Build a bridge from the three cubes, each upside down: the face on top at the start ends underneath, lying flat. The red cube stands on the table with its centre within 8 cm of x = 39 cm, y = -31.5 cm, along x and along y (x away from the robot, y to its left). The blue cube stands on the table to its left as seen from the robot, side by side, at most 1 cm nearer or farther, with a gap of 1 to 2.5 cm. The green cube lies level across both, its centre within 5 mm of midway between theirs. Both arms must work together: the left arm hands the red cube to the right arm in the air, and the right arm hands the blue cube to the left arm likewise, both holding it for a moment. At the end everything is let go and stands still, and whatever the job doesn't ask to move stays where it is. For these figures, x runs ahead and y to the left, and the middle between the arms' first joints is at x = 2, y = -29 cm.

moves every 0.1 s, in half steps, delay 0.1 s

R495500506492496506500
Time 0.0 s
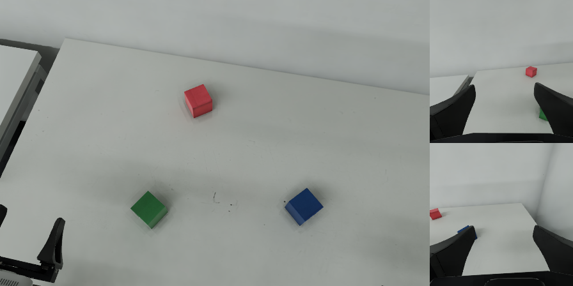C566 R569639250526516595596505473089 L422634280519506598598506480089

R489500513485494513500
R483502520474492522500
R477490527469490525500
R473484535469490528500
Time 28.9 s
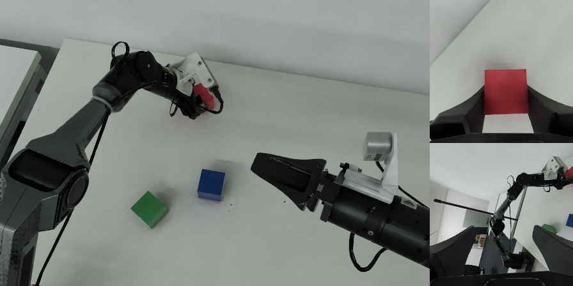C566 R510596286415520549533593519088 L486676358548584523547497412048

L501410464476470478490
L500412456469468475490
L500426450465468476490
L496442448462468476490
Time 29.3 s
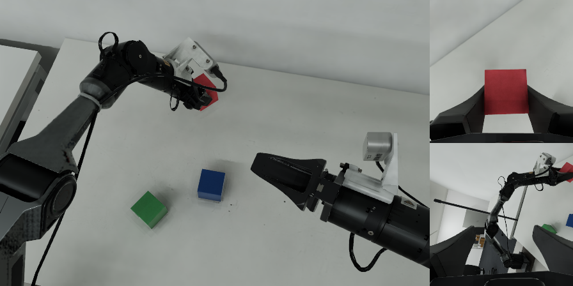C566 R510596286415520549533593519088 L488661353555581522560481423048

L494450448461468477490
L494452448461470477490
L496454448461470477490
L497456445458470476490
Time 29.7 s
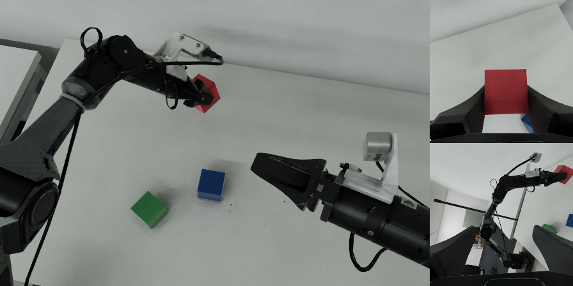C566 R510596286415520549533593519088 L488652346560578519569461440048

L497458442458470476490
L498460440456472478490
L498460440456472478490
L499460438455474476490
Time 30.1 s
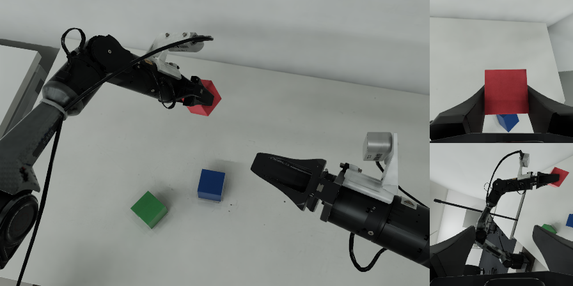C566 R510596286415520549533593519088 L489644338566573516573443462048

L501462437453474477490
L501464434453474477490
L503466433452474478490
L503466433452476478490
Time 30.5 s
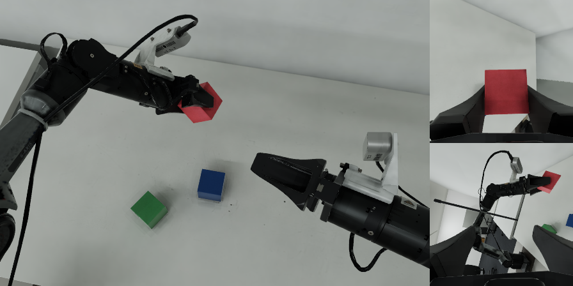C566 R510596286415520549533593519088 L489636330572568513570429487048

L504468435451476477490
L506468434451476477490
L507470432451478477490
L509470434451478477490
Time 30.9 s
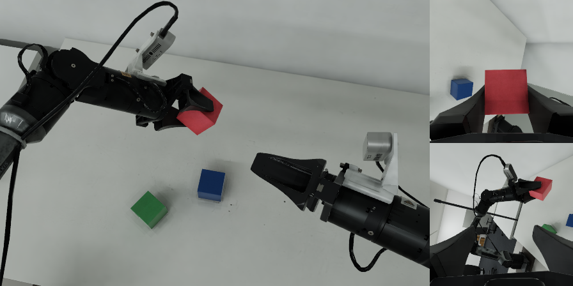C566 R510596286415520549533593519088 L489628321577563512561422513048

L508472437449478475490
L509474438448478476490
L513474441448480476490
L516474444448482476490
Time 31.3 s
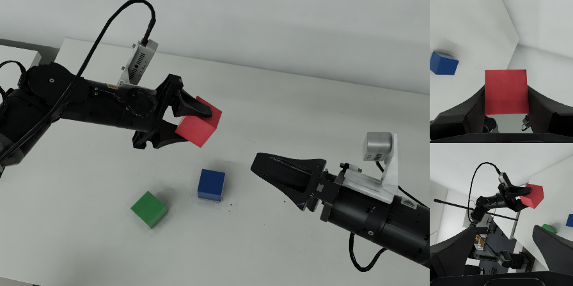C566 R510596286415520549533593519088 L490620312582556511548421538048

L517476445447482475490
L518478447447482475490
L518478450444484474490
L518480454444486474490
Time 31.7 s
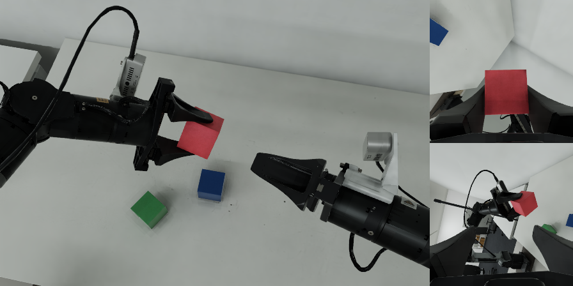C566 R510596286415520549533593519088 L491613305588547510532427560048

L519480459444486474490
L522482462442488476490
L521482465442488476490
L523482468441490474490
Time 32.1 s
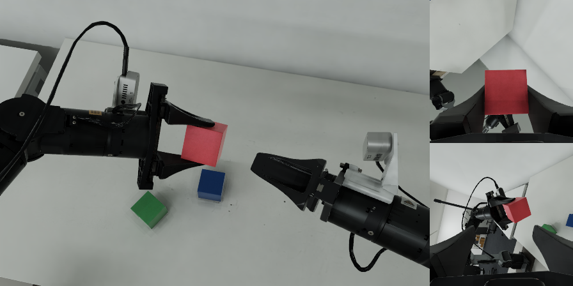C566 R510596286415520549533593519088 L493607299592539509517440578048

L523484471441490474490
L522484476441492474490
L525484479439492475490
L524488485442494476490
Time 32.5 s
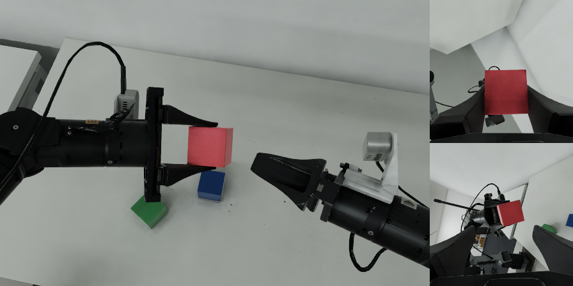C566 R510596286415520549533593519088 L495602296595529510503459591048

L523490488446494478490
L517500493458498484490
L514508495470502490490
L512516496481506494490
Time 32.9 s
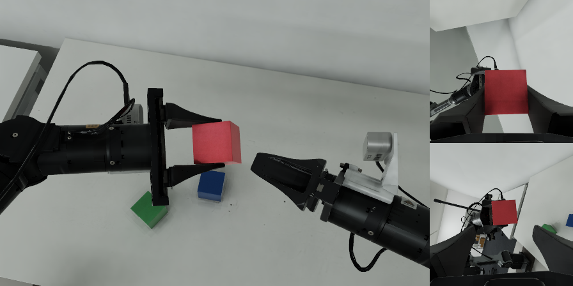C566 R510596286415520549533593519088 L497598295597523512494475597048

L512518496485508496490
L511518494485508496490
L511518494485508496490
L511518494486508498490
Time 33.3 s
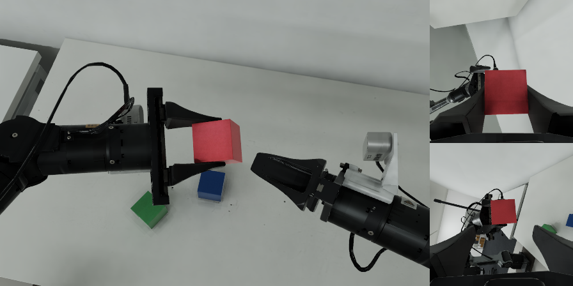C566 R510596286415520549533593519088 L497598295597522511494477597048

L509516496489506498490
L505510496494504499490
L502504496
hold
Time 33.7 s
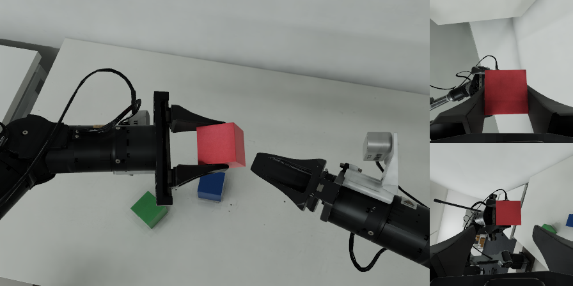C566 R510596286415520549533593519088 L498600295597522508496482598048

hold
hold
hold
R480510517
R463516530
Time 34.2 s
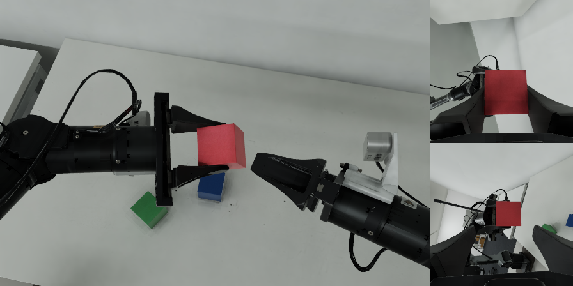C566 R510597286415520549533593519088 L498600294597522508496482598048

R456520538
R469512528
R474504522504502502486
R473500517504502502486
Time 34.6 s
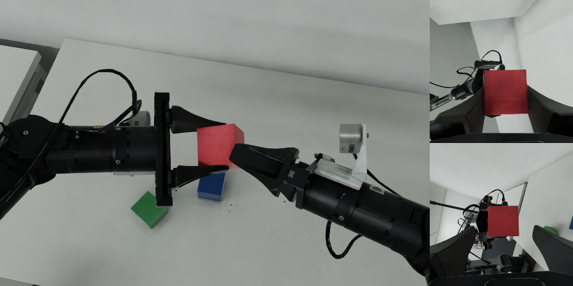C566 R504601291415521549533593517082 L498600294597522508496482598048

R472498516503500500492
R475496513
R477494509
R479494508
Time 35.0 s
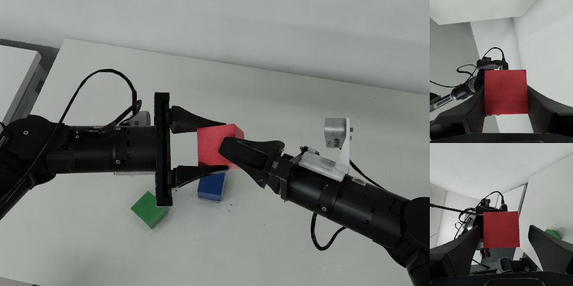C566 R500602294416520550532593517074 L498600294597522508496482598048

R479494505
R481494504
R482492503
R487490499507498500460
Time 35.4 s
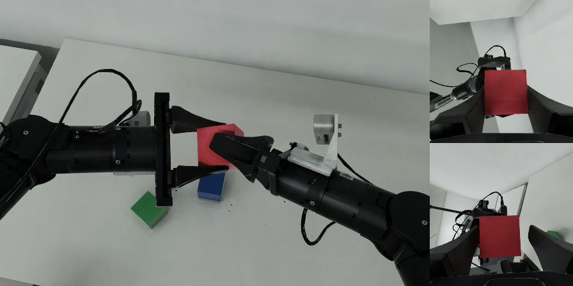C566 R497603296416521550532593516074 L498600294597522508496482598048

R490488497507498500460
R494486495506498498460
R498492497503498498460 L500494500
R498494497503498498460 L500496500
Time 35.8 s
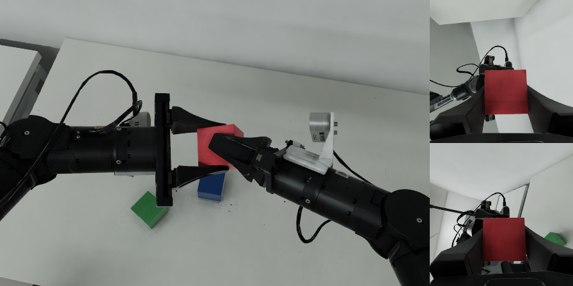C566 R496602296415519550532593517048 L498601294597522508496483598048

R498494494503498498460 L499496498
R498494494 L499496498
R498494497
R498496497
R498496497
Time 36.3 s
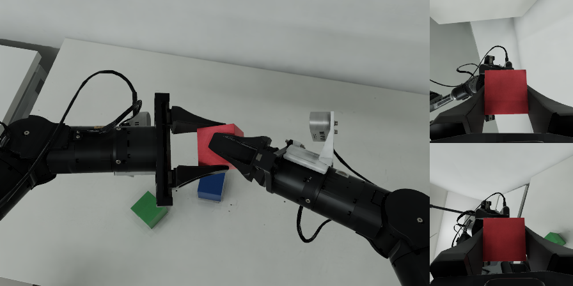C566 R496602296416520550532593518048 L498601294597521508496483598048

R499496496
R499498496
R499498496
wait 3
L500500500500500500534
L500500500500500500534
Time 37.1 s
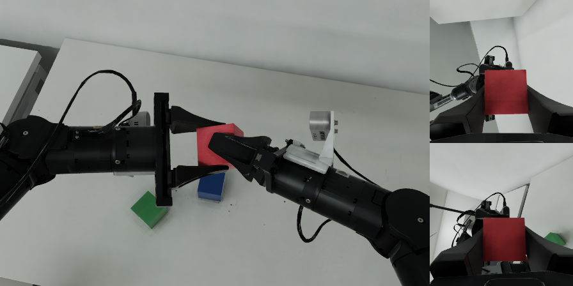C566 R496602296415520550532593518048 L498600294597521508496482598053

L501500502500500500528
L501500502500500500508
hold
hold
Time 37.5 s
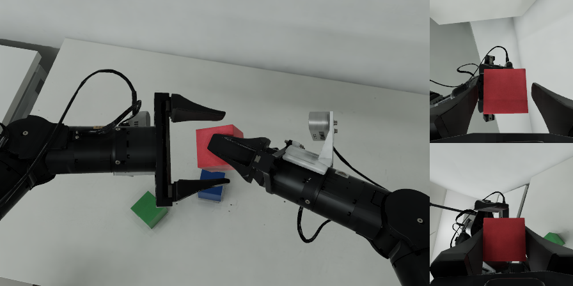C566 R496602296415520549533592519048 L498600294597521508496482598080

hold
R516496501500500500490 L470496500500500500508
R530490500502498499490 L440492497501500502508
R533490501503498498490 L435492496
R533500501509492486490 L441504494511498512500
R531510502517488475490 L449516495521496519500
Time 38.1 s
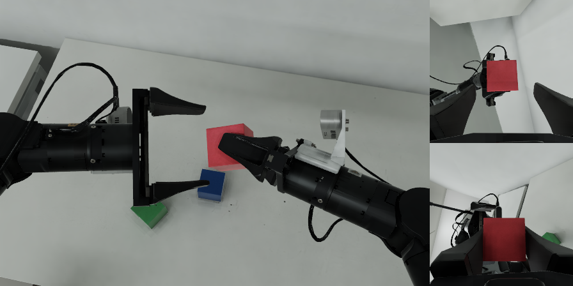C566 R501601295415521549535591521048 L490597293597522508497477597088

R528520504520486470490 L453530497532498526500
R523530508517486470490 L456538500536498528500
R518540511514488472490 L458546504537500530500
R516542515513490473490 L461550504538502532500
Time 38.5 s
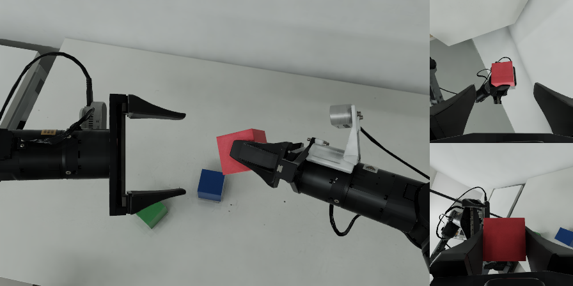C566 R504603294415529544546581535048 L483600291594533512503458590088

R517544517514490475490 L462552506537504533500
R517544520514490475490 L463554507537506533500
R516544518512490476490 L464556509535508534500
R516546518511490474490 L464558509535510534500
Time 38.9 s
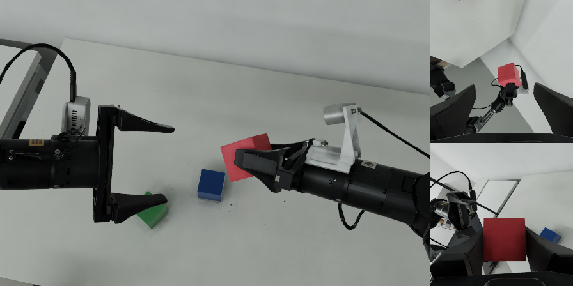C566 R506609295416538540554571546048 L478605290588545515518440578088

R514548519511488474490 L464562509535512534500
R514550519512488476490 L464564509532512533500
R514552519512488476490 L464566509532514533500
R514552519512488476490 L464566512531516535500
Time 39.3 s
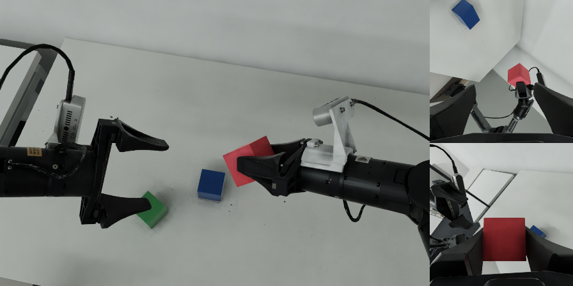C566 R508616296419546536558559556048 L473612288581557516536431563088

R513554518509486476490 L464568512532520536500
R512554516509484476490 L464570512530522537500
R509556516509484476490 L464574512529522536500
R508556514511484477490 L464576512529524536500
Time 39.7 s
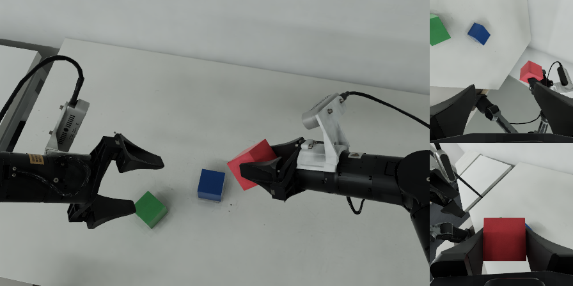C566 R510623297422555531559548565048 L468620287572567515556430544088

R506558515511484477490 L467576509527526537500
R506558515509482476490 L468576511527526537500
R506558518509482476490 L469576515529526536500
R507558517509482476490 L469576518529526536500
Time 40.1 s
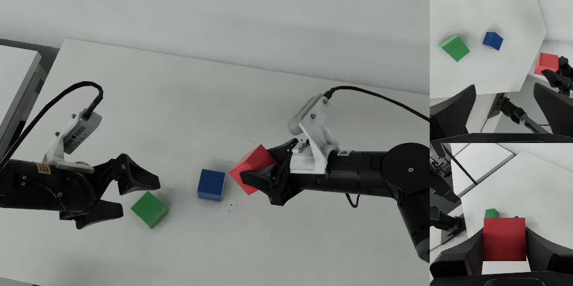C566 R510632298426562525556536574048 L464629285563577512574436522088

R506558515511482477490 L468576521529526536500
R505558514511482477490 L469576523529528536500
R505558516511482477490 L469578523529528536500
R506558518512482476490 L472576523530530537500
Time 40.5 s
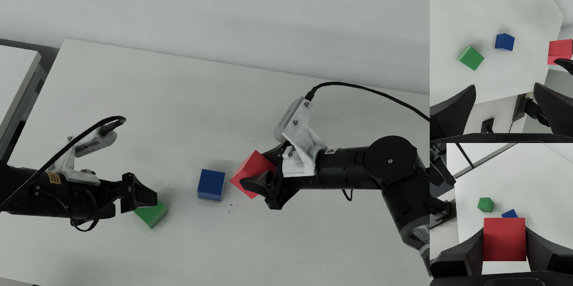C566 R511640298431569519549527583048 L461637284553584513585447499088

R507560520512484476490 L472574523530530537500
R507560520512482476490 L473572525532532536500
R507562520512482476490 L475570526532534536500
R506562518512482476490 L476568528532534536500
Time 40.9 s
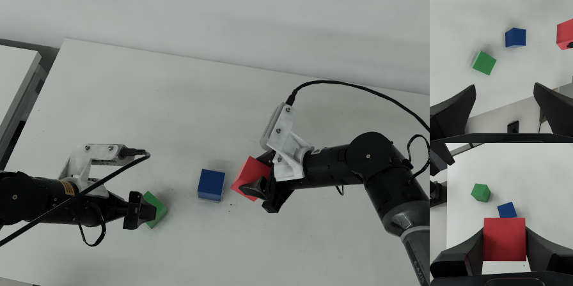C566 R511648299437576514541518590048 L459645284543589515589462476088

R504568519512482476490 L479564528533534535500
R504572519512482476490 L480560530534536532500
R501574519512482476490 L483554530533536531500
R503570518511484477490 L485548531531534529500
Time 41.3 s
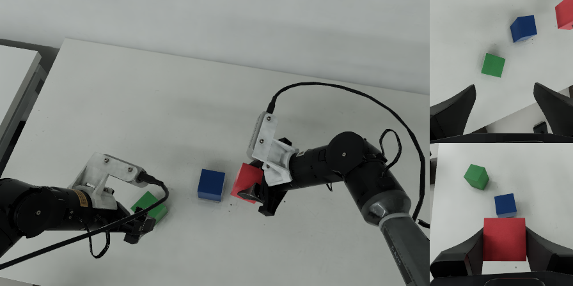C566 R510659300443582510531510595048 L457652284534592519586478454088

R503558518511488482490 L485540531528528524500
R505548516509492486490 L488532531525522521500
R506540515509494488490 L490528530522516516500
R507536512507496490490 L490524530521514515500
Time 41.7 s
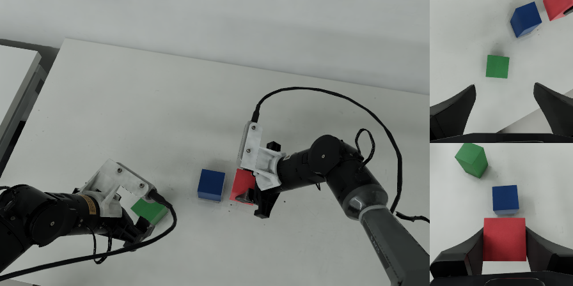C566 R509667301448585508524506597048 L457655284529593522581488442088

R507532510507496490490 L491522529518512511500
R506528508506498491490 L491520529518512511500
R508528507506498491490 L491520529517510513500
R509530506504498492490 L491520529517510513500
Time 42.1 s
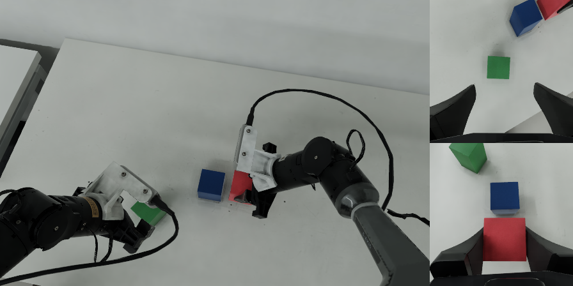C566 R509670302449586508522504597048 L457657285528593523578492439088

R509530506504498492490 L491518529516510511500
R510524503504500492490 L491518529516508508500
R510518503504500492490 L493516528516506508500
R510512503502500493490 L493516528513506508500
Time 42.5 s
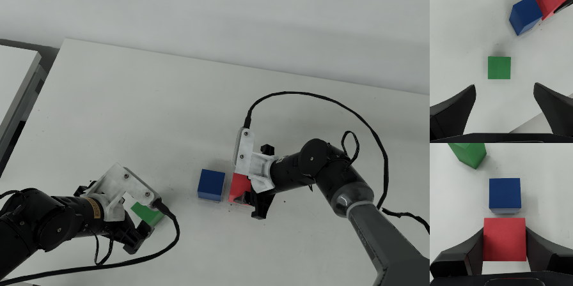C566 R509673302450586508521503598048 L457657285527593524577494437088

R510510503502500493490 L493514528513504508500
R511510504502502493490 L492514526513504508500
R509508506504502495490 L492510523512504506500
R508506504 L497504517508502501500
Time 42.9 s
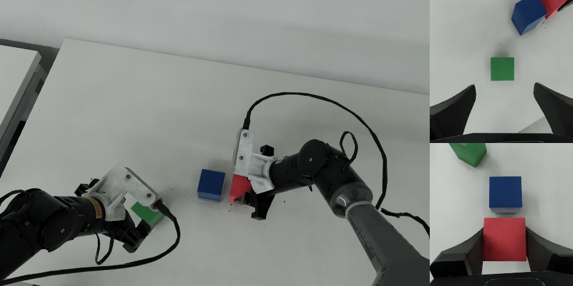C566 R509673302451587509520502598048 L456659287524593527576499435088

R504504502 L500500510
R503504500 L499500506
hold
hold
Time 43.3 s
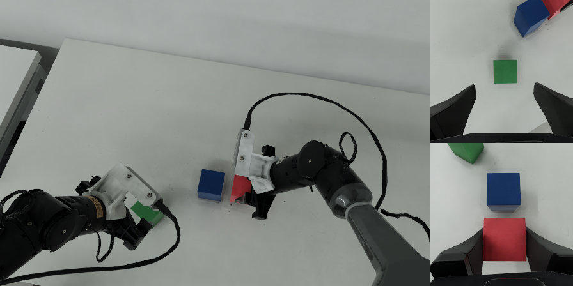C566 R510674302452587510521501598048 L456659288525592529575500434088

hold
hold
R498504501 L510526507
R497510500499498498490 L519554513
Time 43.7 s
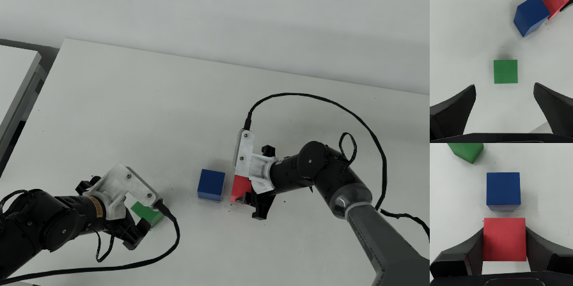C566 R510674302452587510521501598048 L456660288525592529575500434088

R497514500 L523566515
R497518500 L527572517500500500485
R498520501 L531572519502500499485
R498518501 L530568520500500497492
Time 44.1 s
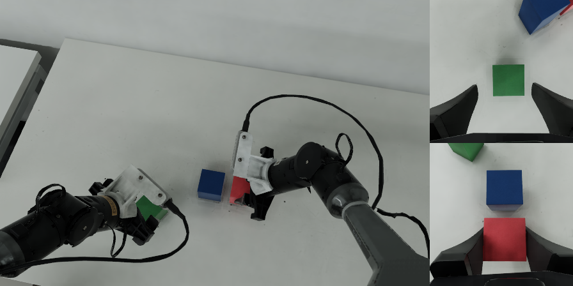C566 R510676302453588509521501598048 L459672291523593528576501435074

R498514501500498500527 L521540512500500497460
R498506501501498502527 L514514505500502497460
R497502500500498503522 L509500498500500497460
L508496497502500499460
